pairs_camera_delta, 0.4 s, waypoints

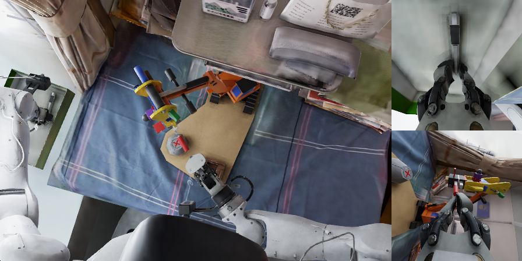R -9 77 985, -64 -76 13, -16 -3 -99, 0. L -506 -42 1225, -1 13 99, 98 20 -2, 13. Camera 1192, 0 -16 -99

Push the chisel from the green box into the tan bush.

R: position x=+0 y=+0 z=+0 | L: position x=+1 y=-1 z=-47 rotation rx=+7.9 ry=+1.5 rz=-3.0 grip=-13
